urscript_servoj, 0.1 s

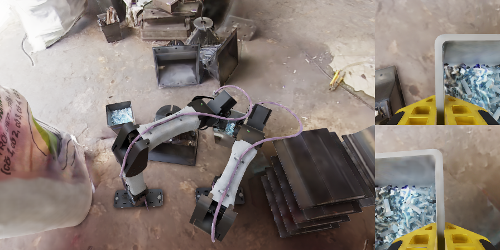R joints -31 51 51 -54 -7 -4, 212 -274 189, 56 -19 -81, -41 -91 -6, 4. L joints -56 99 85 -45 -13 -30, 272 -171 180, 47 -30 -83, -40 -91 10, 4. Camera -193 -42 921, 51 0 -86, -2 -100 -1
servoj([-0.5431, 0.8827, 0.8836, -0.9499, -0.1200, -0.0629]) # right
rq_move(244) # right
servoj([-0.9841, 1.7215, 1.4810, -0.7789, -0.2239, -0.5311]) # left
rq_move(245) # left

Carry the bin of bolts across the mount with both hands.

servoj([-0.6333, 0.8034, 0.7479, -0.9256, -0.2220, -0.1589]) # right
rq_move(255) # right
servoj([-1.0408, 1.6801, 1.3246, -0.6908, -0.2920, -0.6122]) # left
rq_move(255) # left
